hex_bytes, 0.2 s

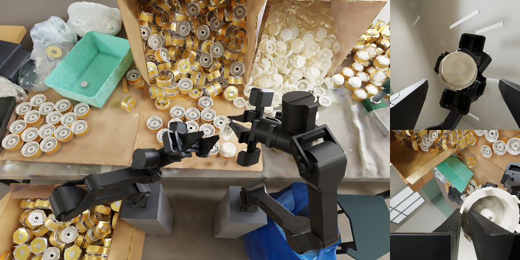R 101 512 313, -65 48 59, -12 71 -70, 6. L 45 567 293, 78 -62 11, -58 -77 -26, 78. Camera 940, 1 88 48, 100 -1 0

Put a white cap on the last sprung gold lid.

8008008008068057F6FAC80E80386E80080E7EE193
